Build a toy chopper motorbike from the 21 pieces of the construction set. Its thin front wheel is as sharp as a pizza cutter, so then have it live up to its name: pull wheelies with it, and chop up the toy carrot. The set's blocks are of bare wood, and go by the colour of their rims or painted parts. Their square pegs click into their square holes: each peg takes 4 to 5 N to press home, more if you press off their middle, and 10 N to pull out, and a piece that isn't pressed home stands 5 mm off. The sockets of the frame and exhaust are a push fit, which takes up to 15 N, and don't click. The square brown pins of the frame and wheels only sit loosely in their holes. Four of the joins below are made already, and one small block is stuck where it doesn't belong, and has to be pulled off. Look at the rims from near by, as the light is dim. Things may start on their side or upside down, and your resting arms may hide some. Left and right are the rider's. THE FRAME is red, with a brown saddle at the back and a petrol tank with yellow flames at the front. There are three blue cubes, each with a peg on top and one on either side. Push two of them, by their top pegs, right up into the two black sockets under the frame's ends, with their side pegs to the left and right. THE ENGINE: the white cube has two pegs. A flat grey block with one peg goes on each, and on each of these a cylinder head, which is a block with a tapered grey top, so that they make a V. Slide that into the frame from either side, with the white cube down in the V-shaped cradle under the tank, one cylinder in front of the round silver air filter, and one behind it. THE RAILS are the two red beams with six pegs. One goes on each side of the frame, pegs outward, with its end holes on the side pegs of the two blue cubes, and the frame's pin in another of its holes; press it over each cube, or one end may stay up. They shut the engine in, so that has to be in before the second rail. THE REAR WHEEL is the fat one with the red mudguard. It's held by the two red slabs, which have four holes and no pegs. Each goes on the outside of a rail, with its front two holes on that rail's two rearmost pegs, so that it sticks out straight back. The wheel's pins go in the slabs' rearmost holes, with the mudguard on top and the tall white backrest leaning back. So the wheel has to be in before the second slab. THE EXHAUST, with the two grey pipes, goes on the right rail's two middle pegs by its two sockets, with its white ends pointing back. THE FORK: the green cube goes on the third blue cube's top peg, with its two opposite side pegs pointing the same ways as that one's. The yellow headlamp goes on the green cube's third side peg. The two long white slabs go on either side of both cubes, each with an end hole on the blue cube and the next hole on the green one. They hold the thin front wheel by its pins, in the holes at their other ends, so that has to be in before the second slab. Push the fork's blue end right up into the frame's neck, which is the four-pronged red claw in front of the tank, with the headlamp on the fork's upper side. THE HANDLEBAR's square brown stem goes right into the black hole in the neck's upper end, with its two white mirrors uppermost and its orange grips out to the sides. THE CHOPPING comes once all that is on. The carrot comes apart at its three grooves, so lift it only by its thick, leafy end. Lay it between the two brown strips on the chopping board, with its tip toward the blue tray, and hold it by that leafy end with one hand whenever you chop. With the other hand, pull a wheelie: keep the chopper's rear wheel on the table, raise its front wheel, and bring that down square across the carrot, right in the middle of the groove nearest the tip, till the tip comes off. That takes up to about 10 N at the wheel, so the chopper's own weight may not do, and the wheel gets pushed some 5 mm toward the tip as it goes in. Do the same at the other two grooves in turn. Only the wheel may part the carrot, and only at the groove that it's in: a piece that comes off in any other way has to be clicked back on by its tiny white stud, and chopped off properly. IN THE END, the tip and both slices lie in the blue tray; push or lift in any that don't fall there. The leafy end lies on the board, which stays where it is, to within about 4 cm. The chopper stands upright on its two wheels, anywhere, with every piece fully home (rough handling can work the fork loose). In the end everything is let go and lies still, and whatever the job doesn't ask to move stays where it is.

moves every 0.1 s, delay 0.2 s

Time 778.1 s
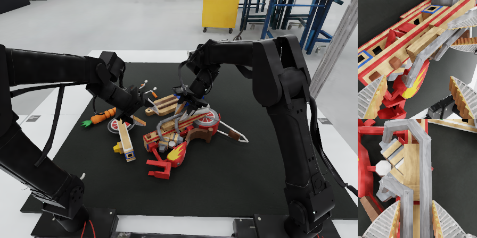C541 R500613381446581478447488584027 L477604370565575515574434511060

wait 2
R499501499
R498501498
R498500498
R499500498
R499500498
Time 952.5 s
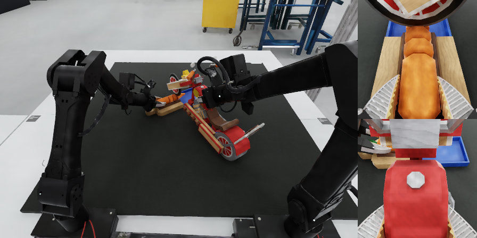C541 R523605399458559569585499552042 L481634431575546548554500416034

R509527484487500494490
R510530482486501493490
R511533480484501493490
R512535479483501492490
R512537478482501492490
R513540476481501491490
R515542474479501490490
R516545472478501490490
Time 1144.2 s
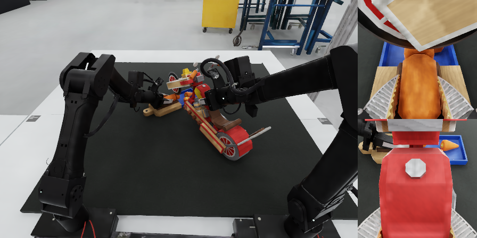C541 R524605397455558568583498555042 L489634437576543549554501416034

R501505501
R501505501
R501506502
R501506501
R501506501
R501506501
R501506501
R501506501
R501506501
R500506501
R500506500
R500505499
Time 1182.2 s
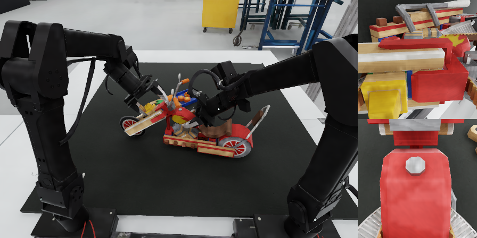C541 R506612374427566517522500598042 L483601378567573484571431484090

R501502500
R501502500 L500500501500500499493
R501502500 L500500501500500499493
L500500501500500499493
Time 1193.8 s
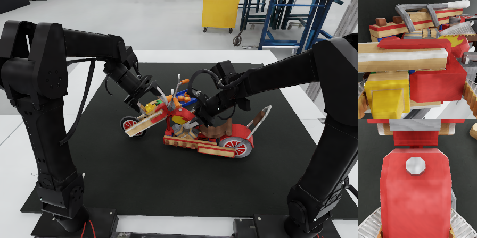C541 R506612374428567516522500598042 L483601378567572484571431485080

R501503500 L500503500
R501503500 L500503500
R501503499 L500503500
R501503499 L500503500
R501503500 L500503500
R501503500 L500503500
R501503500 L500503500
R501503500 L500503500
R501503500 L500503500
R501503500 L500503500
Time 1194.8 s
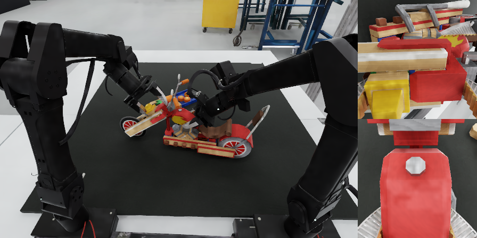C541 R506612374428567516522500598042 L483601378567572484571431485080

R501503500 L500503501
R501503500 L500503500
R500503500 L500502501
R500503499 L500502501
R500503499 L500502500
R500503499 L500502500
R501503499 L500502500
R500503500 L500503500
R501503500 L500503501
R500502500 L500501500
R500501500 L500500500
R499500500
R499499500500500500490 L500499500
L500499500500500500514
L500499500500500500512
L500499500500500500510
L496501496496498503500
L495501495494497504500
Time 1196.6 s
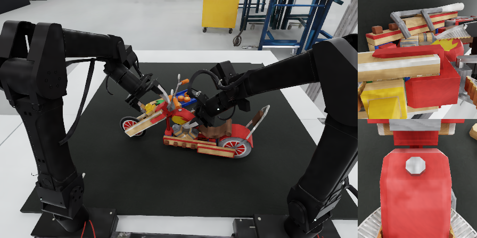C541 R506612374428567516522500598042 L484601379569571486568429480090

L495501495494497504500
L495501495494496504500
L495501495494496504500
L493499496494496504500
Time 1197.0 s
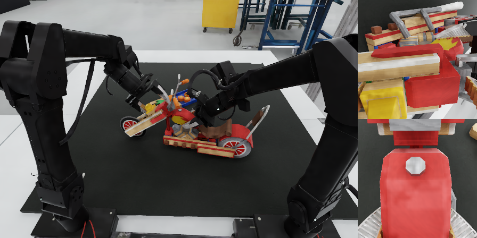C541 R506612374428567516522500598042 L484601379570570486567429479090

L491497496494496504500
L487493497494496504500
L484488498494496504500
L480483499494496504500
L478480500493495505500
L478482497492495506500
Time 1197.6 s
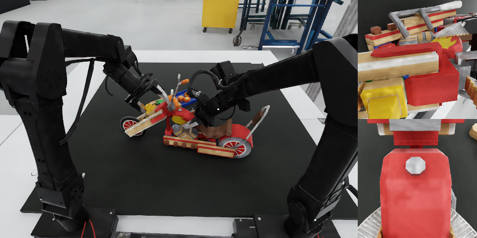C541 R506612374428567516522500598042 L483599380570570487566429476090

L480486493490496506500
L481490491488496506500
L481492491488495507500
L481494491487495507500
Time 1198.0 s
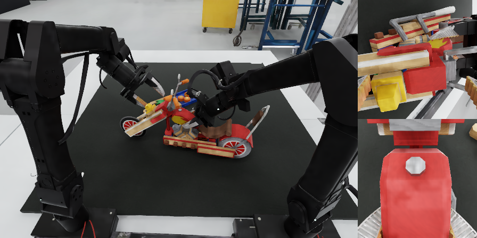C541 R506612374428567516522500598042 L480594382571569489565429473090

L483497491487495507500
L483498492487494507500
L484499492487494507500
L485500492487494507500
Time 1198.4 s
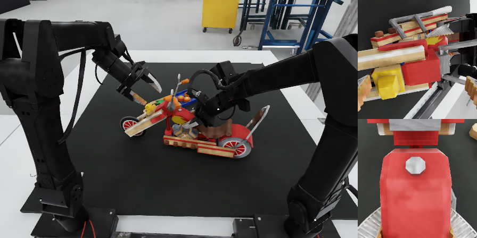C541 R506612374428567516522500598042 L478591382571569489565429472090

L486500492487495507500
L488502492487495507500
L488503492487494507500
L488504492487494507500
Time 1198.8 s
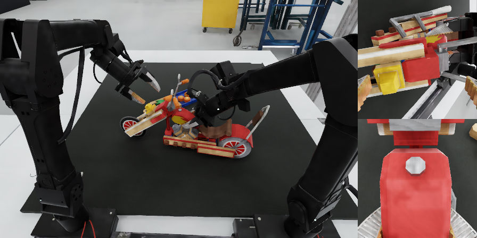C541 R506612374428567516522500598042 L477590382571569489565429472090

L488505492486494507500
L488505492486494507500
L488505492486494507500
L488505493487494507500
L488505493487494507500
L489505492487494507500
L490506492487495507500
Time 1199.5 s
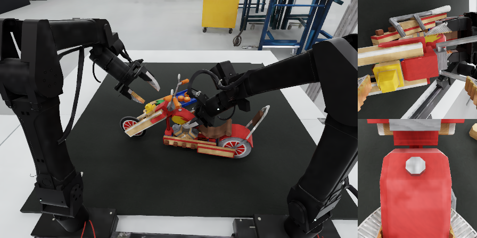C541 R506612374428567516522500598042 L477590382571569489565429473090

L490506492487495507500
L490506493488495507500
L490507493487495507500
L490508493488495507500
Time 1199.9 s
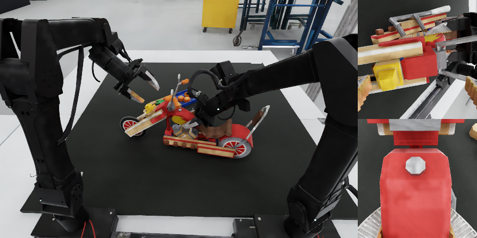C541 R506612374428567516522500598042 L476589382571569489565429473090

L490508493488495507500
L490508493488495507500
L490508493488495507500
L490508493488495507500
L490508493488495507500
L490508493488495507500
L491508493489496507500
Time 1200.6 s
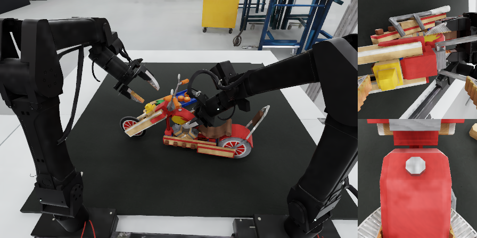C541 R506612374428567516522500598042 L476589382571569489565429474090

L493506493491497506500
L495503494494498504500
L496502495496499503500
L497502496497499502500
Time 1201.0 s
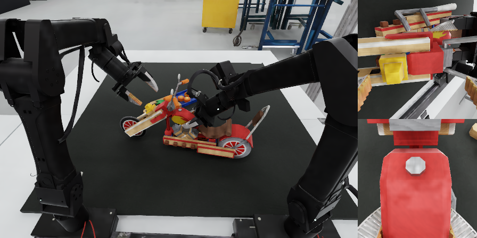C541 R506612374428567516522500598042 L475591381569571486569430481090

L497501497498500502500
L497502497498500502500
L497501497498500502500
L498502497498500502500
R500500500500500500521 L498501497498500502500
R500500500500500500521 L497502497498500502500
R500500500500500500520 L498501497498500502500
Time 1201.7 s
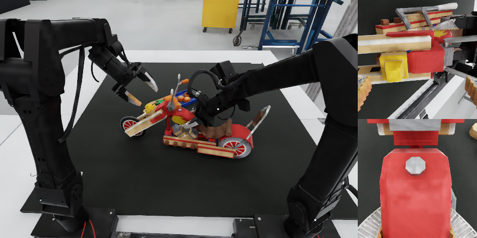C541 R506612374428567516522500598042 L475591381569571486569430482090

R500502499 L498502497498500502500
R501503499 L498501497498500502500
R501503499 L498502497498500502500
R501503499 L498502497498500502500
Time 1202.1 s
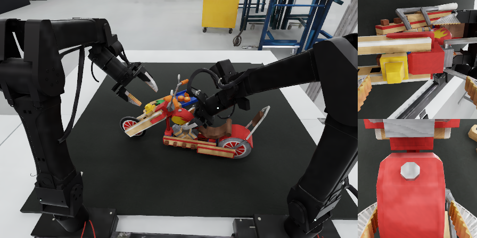C541 R505612374428567516522500598062 L475591381569571486569430482090

R501503499 L498502497498500502500
R502500499500500498500 L495501498499499502500
R503496499499500496500 L493500499500499502500
R505490498499500493500 L488498501503498502500
R506484499499500490500 L485496502506498502500
R508482497498500487500 L480493503509498502500
R511480495497500485500 L477491503513498502500
R517476492497500487500 L476488503516499503500
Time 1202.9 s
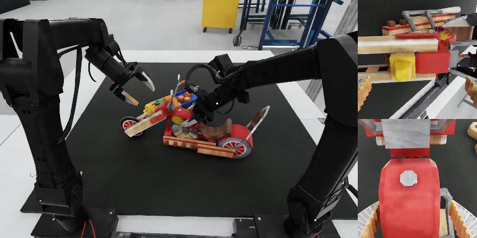C541 R506607375433572515523501597062 L471591383568572489570431484090

R522473489497500490500 L476488502518499503500
R526469487497499492500 L477488503518500504500
R526464487499499494500 L477491503517500504500
R524470491500500495500 L483493503515501504500
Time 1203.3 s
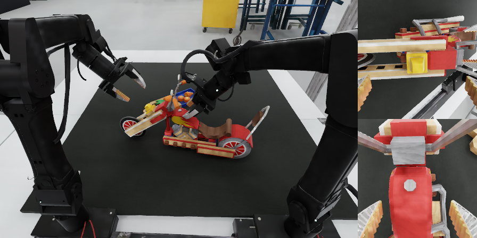C541 R508598373440579513522501597062 L463588384567574500572434480090

R523475491499500495500 L487495502513501503500
R521480492498500496500 L490495501511501503500
R519480494499500496500 L491495500510501503500
R518483495499500497500 L492494500510501503500
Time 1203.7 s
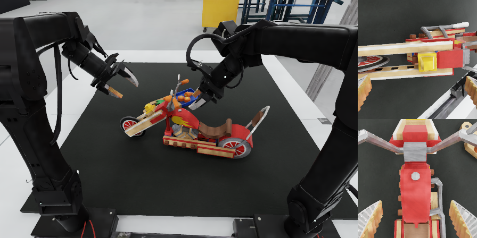C541 R513588372442580513522500597062 L458587385566575508574437476090

R515485494 L494495499509501503500
R514487495 L495495499509501503500
R512489496 L495496499508501502500
R511488497 L495496499507501502500
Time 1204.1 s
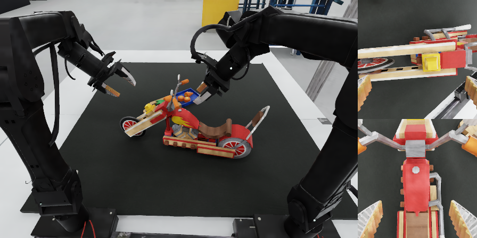C541 R515584371443581512522501597062 L457586386565575511575439474090

R511488497501499499500 L495496499507501502500
R511487497 L496496499507502502500
R510490497 L497496499507502502500
R508493498 L497496499507502502500
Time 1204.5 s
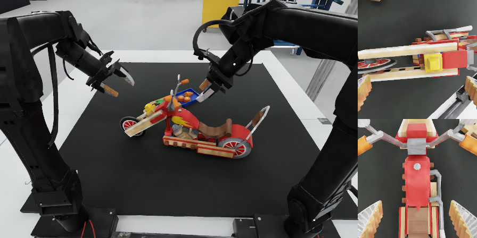C541 R517581371444582512522501598062 L455586386565575512575439473090

R507496498 L498496498506501502500
R506496499 L498496498506501502500
R506496500 L499496498506501502500
R505496500 L499497498506501502500
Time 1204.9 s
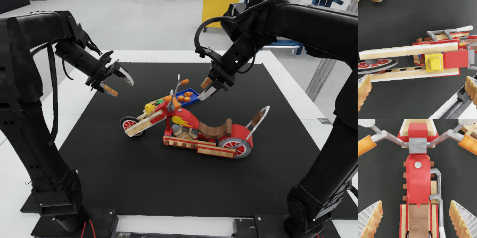C541 R518580370444582511522501598062 L455586386565575513575440473090

R505496500 L499497498506501502500
R505496500 L499497498506501502500
R505496500 L499496499506501502500
R505496500 L499496499505501502500
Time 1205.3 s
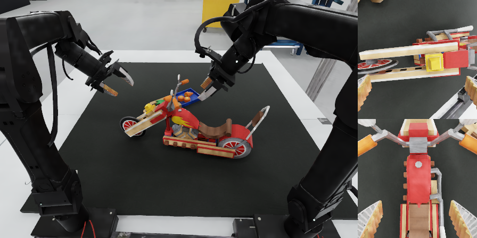C541 R518580370444582511522501598062 L455586386565575513575440472090

R504496500 L499496498505501502500
R503496500 L499496498505501502500
R501497499 L499496498505501502500
R501498499 L499496498505501502500
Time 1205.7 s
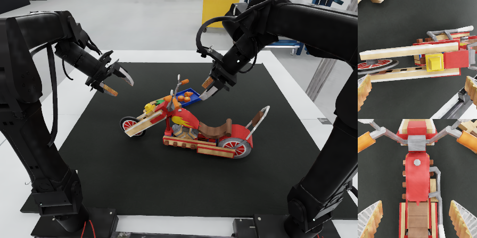C541 R519580370444582512522501598062 L455586386565575513575440472090

L499496498505501502500
L499497499505501501500
L500499500504501501500
hold
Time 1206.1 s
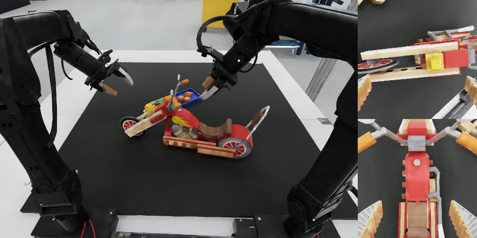C541 R519579370444582512522500598062 L455585385564576515576442470090

hold
hold
hold
hold
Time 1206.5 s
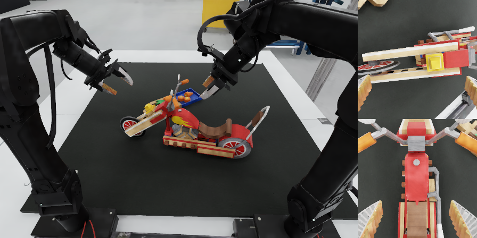C541 R519579370444582513522500598062 L455585385564576516576443470090

hold
hold
hold
hold
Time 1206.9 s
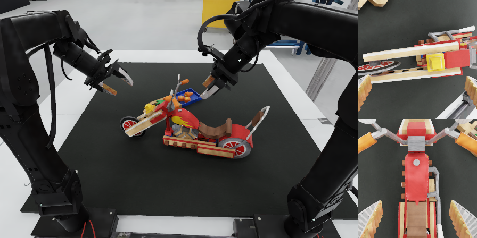C541 R519579370444582513522500598062 L455585385563576516576443469090

hold
hold
hold
hold
